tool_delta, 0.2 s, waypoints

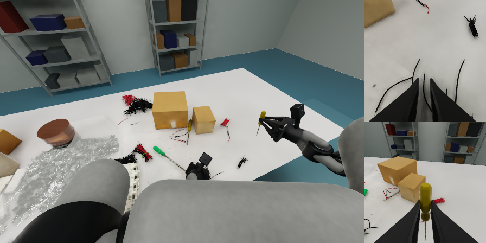R 344 385 378, -55 18 81, 83 0 56, 17. L 115 613 268, 54 58 61, 75 0 -66, 18. Base. Camera 631, 1 73 69, 100 -1 0

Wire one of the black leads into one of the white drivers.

R500500500500500500483 L499502500499500500501 B500500500
